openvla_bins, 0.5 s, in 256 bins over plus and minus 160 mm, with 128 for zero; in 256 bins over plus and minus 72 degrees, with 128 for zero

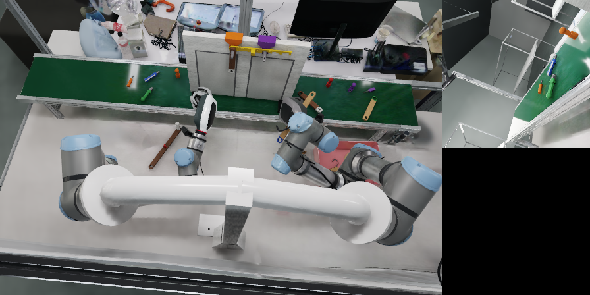R 356 -153 1474, 40 17 90, -67 -62 42, 25, tips -36 109 199, -34 150 200, -24 122 123, -46 121 109, -64 115 91. L -119 -254 1488, -35 -55 76, 61 -75 -27, 40, tips 40 103 198, 36 157 200, 26 121 119, 47 120 105, 66 113 87. Camera 1623, 0 -40 -92

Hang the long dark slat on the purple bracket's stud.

161 87 65 163 141 59 0 128 128 128 128 128 128 128 128 128 128 128 128 128 128 128 94 149 150 100 137 110 106 128 128 128 128 128 128 128 128 128 128 128 128 128 128 128
